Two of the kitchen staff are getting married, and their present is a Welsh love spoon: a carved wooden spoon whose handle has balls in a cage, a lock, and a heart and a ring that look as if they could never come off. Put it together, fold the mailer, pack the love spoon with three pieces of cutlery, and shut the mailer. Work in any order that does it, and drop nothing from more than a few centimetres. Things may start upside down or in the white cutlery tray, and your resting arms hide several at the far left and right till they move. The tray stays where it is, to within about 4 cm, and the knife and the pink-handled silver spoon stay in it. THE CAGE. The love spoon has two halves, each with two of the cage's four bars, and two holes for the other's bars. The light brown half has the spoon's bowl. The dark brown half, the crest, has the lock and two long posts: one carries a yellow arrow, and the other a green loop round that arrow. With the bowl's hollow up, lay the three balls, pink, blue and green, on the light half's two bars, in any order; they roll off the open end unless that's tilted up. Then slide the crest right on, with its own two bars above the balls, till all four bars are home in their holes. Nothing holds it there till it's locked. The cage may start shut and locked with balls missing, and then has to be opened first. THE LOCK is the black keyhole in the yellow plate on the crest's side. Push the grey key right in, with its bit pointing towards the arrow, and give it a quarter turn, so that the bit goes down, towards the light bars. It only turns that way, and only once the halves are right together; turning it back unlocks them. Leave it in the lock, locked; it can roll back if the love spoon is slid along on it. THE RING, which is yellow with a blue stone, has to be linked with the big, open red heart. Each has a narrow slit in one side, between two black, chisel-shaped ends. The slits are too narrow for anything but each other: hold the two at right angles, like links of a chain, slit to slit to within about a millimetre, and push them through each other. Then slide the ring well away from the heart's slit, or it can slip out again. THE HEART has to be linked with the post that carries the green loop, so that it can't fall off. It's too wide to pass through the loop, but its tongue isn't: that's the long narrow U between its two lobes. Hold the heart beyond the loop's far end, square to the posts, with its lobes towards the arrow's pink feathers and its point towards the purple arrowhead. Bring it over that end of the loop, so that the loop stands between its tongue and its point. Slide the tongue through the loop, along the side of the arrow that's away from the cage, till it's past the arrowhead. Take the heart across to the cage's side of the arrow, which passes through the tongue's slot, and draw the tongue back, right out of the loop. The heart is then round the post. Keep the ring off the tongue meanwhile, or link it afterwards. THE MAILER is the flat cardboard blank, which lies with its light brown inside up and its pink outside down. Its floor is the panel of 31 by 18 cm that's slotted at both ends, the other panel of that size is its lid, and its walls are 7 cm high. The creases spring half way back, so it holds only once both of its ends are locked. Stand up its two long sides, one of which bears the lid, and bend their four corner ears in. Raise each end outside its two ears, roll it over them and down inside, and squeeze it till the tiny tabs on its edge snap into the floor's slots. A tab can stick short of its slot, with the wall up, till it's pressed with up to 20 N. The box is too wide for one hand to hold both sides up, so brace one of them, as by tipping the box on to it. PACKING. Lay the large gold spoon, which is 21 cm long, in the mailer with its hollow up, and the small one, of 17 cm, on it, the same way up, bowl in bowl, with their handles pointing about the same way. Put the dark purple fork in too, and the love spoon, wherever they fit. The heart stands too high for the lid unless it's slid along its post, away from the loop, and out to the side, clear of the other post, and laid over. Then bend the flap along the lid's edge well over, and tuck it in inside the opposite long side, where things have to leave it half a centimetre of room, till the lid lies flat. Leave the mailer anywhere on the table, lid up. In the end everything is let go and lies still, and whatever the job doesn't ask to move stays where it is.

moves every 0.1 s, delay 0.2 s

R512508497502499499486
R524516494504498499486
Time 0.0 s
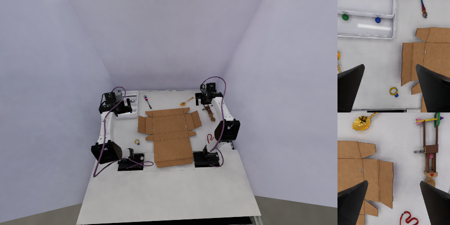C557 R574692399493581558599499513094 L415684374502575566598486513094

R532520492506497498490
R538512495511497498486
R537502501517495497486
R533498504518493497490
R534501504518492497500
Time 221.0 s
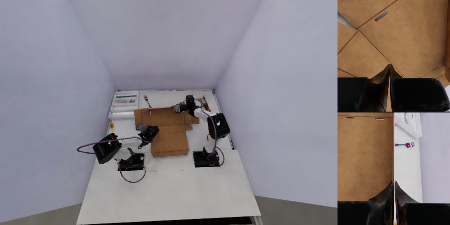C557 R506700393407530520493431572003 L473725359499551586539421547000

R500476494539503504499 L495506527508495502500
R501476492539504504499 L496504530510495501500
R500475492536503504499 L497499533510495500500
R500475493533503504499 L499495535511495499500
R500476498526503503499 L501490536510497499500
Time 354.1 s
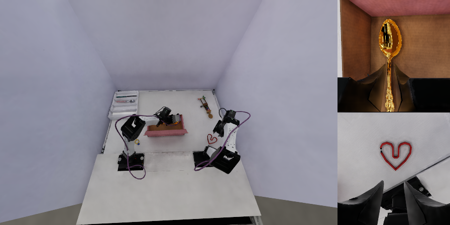C557 R599710334515596522581501441036 L513733373566571525510525404014

L501498502
L501498502
L501498502
L501498502
L501498502
L501498501
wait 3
R500503500501500499500 L495486499
R500505499503500498500 L489472497
R500507499503500497500 L487465496
R501508499505500496500 L480455495500496499500
R502508502506500495500 L472453498498492498500
R503507503505500495500 L473467499497492499500
R503507503506500495500 L467480498493487501500
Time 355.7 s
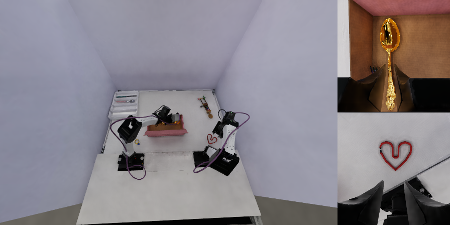C557 R599711333516596524581501441036 L510726371565571525511524404014

R504507503507500494500 L464490495489483502500
R503509502507501493500 L458493493487478503500
R504509503508501493500 L454491492486475502500
R505509504508501492500 L452492490487474502500
R505510504508501492500 L451497486485474503500
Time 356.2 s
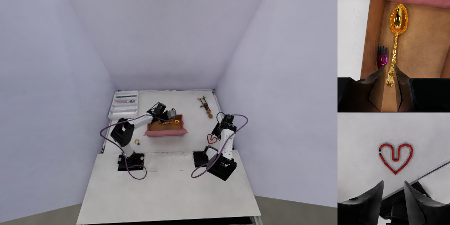C557 R598715332519593530581502442036 L499718371561574530526517405014

R505509504508501492500 L450504482484474504500
R505508505508501492500 L450506480484473504500
R507510506507502494500 L450507478484473504504
R508511507505502495500 L451505477485473503500
R508513508504502496500 L453505477486473503505
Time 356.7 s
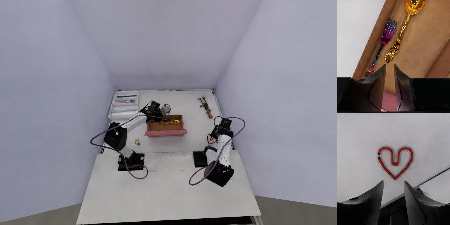C557 R598719331525589538582502443036 L485714369550579536553505415014

R508513509503502496500 L453506476486472503500
R509513508503502496500 L455507474486472503500
R509513508503502496500 L455508473486472503500
R508508508503502496500 L456509472487472503500
R507504507503502497500 L457509471487472503500
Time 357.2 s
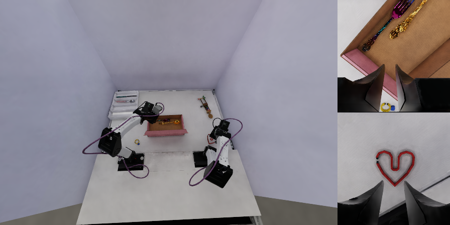C557 R598724332526588539582502442036 L471712364538584539576496435018

R507501506503502497500 L458510470488471503500
R506500505502502497500 L459510470488471502500
R505501503501502498500 L459512469488471502500
R504501503 L460512469488471503500
R505501502 L462513467488471503500
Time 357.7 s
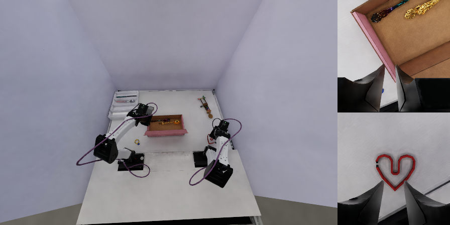C557 R599725333527587541582502442036 L458712357525588540592491463018

R505501502 L464513466489471503500
R505501503501502498500 L464514465489471503500
R504500503 L464514465489471503500
R504501503 L465515465490471504500
R505501503501502498500 L467516463489471504500
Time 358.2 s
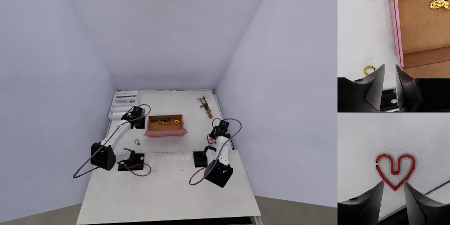C557 R599726333527587540582502442036 L447712349512592538599489495018

R505501502501502498500 L468517462490471504500
R505500502501502498500 L468517462490470504500
R504500502501501498500 L469518462490470505500
R504500503 L470518461490470505500
R504500503 L472519462491471505500
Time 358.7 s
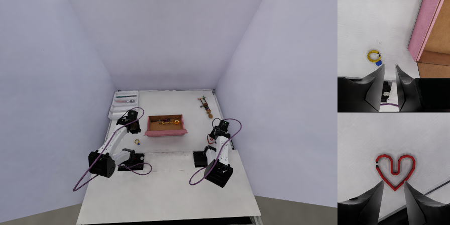C557 R599726333527587540582502442036 L438714339500594533596490528018

R504500502501501498500 L474519463491472505500
R504500502501501498500 L478517468492478505500
R504500502501501498500 L483519475493484504500
R504500503 L486522480494489504500
R504500503501501498500 L488523484494492504500
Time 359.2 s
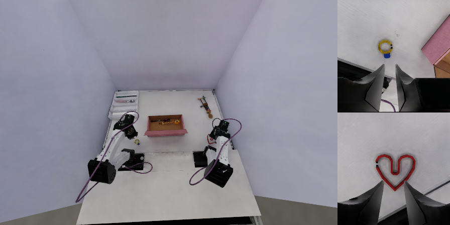C557 R599726333527587540582502442036 L431717331489596527584494555018

R504500502 L490521487495494504500
R504501502 L491519492497495503500
R504501501 L491519493498495503500
R504501502 L491519493498495503500
R504501501 L491518494498495503500
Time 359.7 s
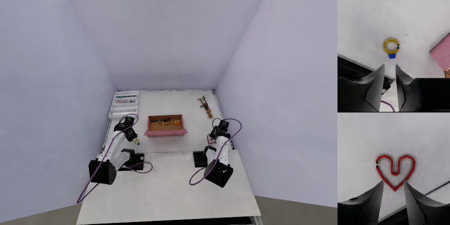C557 R599726334527587541582502442036 L430722327487596523580497560019

R503501501 L492515494498496503500
R503501501 L493512495498497503500
R503501501 L493511494498497503500
R503501501 L493510493497497503500
R503501501 L493510492497497503500
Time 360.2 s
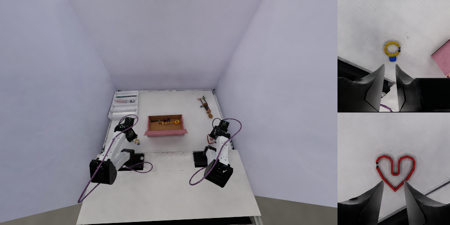C557 R599725334527587541582502442036 L429724328486596523579497561019

R503501501 L493511492497498503500
R503501501 L493510492497498503500
R503501501 L493511492497498503500
R502501501 L493511492497498503500
R502501500 L493511492497498503500
R502501500 L493510492497498503500
R502501500 L493510492497498503500
R502501500 L494509493497498503500
R502501500 L495506494498498502500
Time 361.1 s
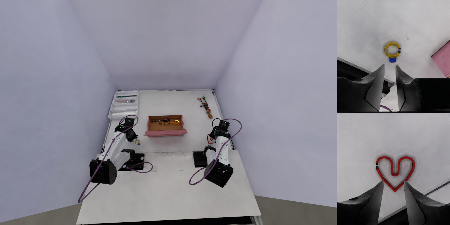C557 R600725334528587541581501442036 L429725327486596523578497562019

R502501500 L495506495498498502500
R502501500 L496506494498498502500
R502501500 L496506494498498502500
R502501500 L496506494498498502500
R502501500 L496506494498499502500
R502501500 L496506494498499502500
R502501500 L497505495
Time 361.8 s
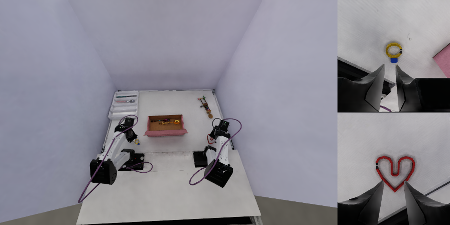C557 R600725334528587541581501442036 L428725327485596522578498563019

R502501500 L497504497
R502501500 L497504497
R502501500 L497504497
L497504497
L497504497
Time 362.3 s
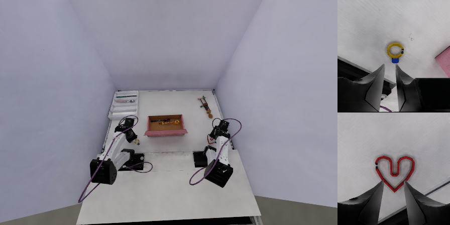C557 R600726334528587541581501442036 L428726327484596522578499563019

L498504497
R502510503 L497514497
R503518504 L497521497
R503523505 L497525498
R504519507 L497522501
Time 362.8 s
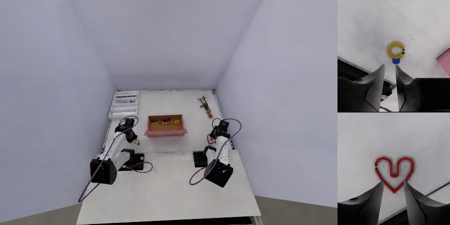C557 R600727334529586541581501442036 L428727326484596521578499563019

R505513509503500498500 L498517504
R506508510504500498500 L498514505
R506506509504500498500 L498512504
R504505507 L498509503
R504505505 L498509502
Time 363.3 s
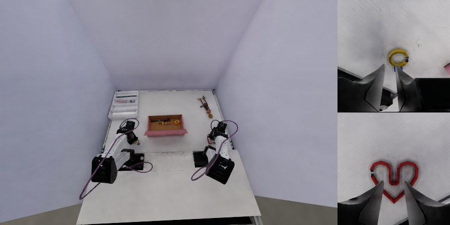C557 R600735335528587540581500442036 L427735325484596521577499564019

R503506505 L498509502
R503507504 L498511501
R503505503 L498508501
R503502503 L499505501
R502500503 L499503500
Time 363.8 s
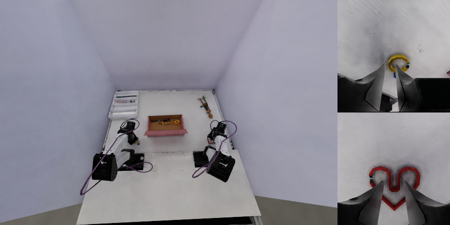C557 R601738336529587541581501441036 L427738326484597520577499564019

R501500502 L499502499
L498503498
L498503498
L498502498
L499502497
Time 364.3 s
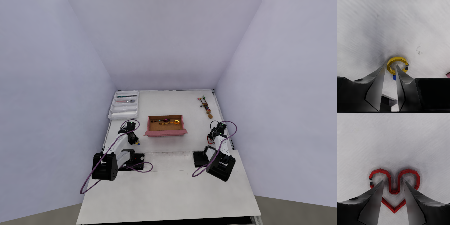C557 R602738337529586542581501441036 L427738327484596521577499564019

L499502497
L499502497
L499502497
L499502497
L499502497
L499502497
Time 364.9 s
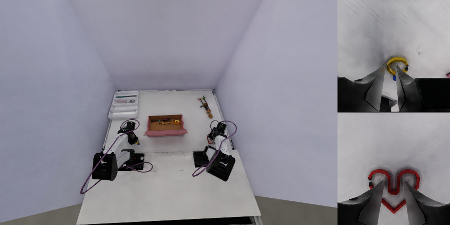C557 R602738337530586541581500441036 L427739327484596522577499564019

L499502498
L499501499
hold
hold
hold
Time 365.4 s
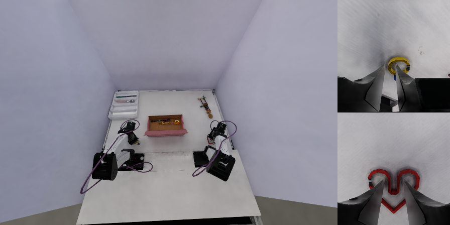C557 R602738337530586541581500441036 L427739326483596521577500564019

R500500500500500500465 L499500500499500500481
R500500500500500500465 L499500500499500500481
R500500500500500500477 L499500499499499500488
R500500500500500500482 L499500500500499500494
R500500500500500500482 L499499500500499500494
R500500500500500500482 L499500500500499500494
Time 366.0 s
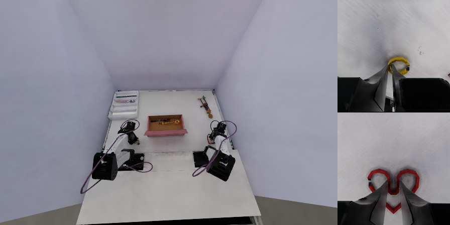C557 R602738337530586541581500441020 L427739326484596521577499563006

L499500499
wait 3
R500482501 L499484499
R499464501 L500467499
R497458514503494499490 L507457507501497497494
R495459527506489498490 L515451519505495493494
R491473528505486499490 L518459519505494491494
R486482530504483500490 L525466519504492487494
R486481535507482499490 L531468521505491484494
R488478539509483498490 L533469524506491484494
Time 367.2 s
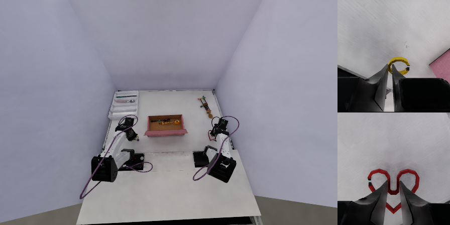C557 R601728342527584547585502448020 L428727331485596524575494566006

R487475545512482497490 L536468527507491482494
R486472548514481497490 L538468529507490481494
R486473546514482497490 L537471527506491481494
R483471547514481497490 L539470529506491480494
R480470549515480497490 L542469532507490479494
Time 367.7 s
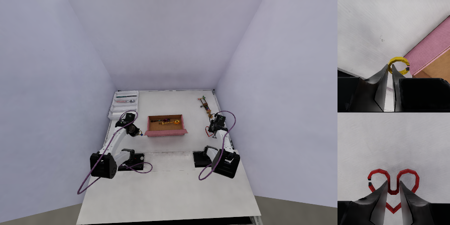C557 R596725353517581556594504466020 L437719339497596529566480572006

R480471545514482497490 L540470532507491480494
R477470546515481497490 L543470534508491478494
R474469546516481497490 L544470535507491477494
R476470543515482498490 L541471532507493478494
R473469544515482498490 L536473528507494481494
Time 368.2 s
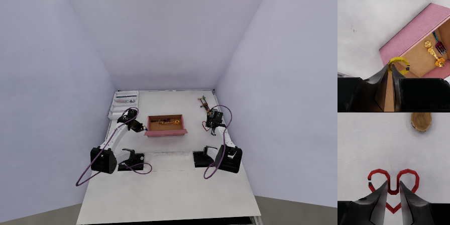C557 R589721365505575566599505487020 L447714347510594532554468578006

R470467544516481498490 L531475523506496484494
R471469540515482498490 L526477519505497487494
R467468540516481498490 L525478518505498487494
R465467540516481499490 L525478518505498487494
R466468537516482499490 L524478516505499488494
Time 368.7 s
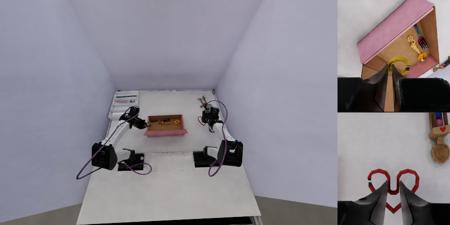C557 R579716376491567573600503509020 L455712353520592535543460581006

R463466537516481499490 L524478516505499488494
R461465535517481499490 L525477517505499488494
R462466533516482499490 L524477517506499488494
R458466532517482500490 L524477518505499488494
R456465531517481500490 L524478517505499488494
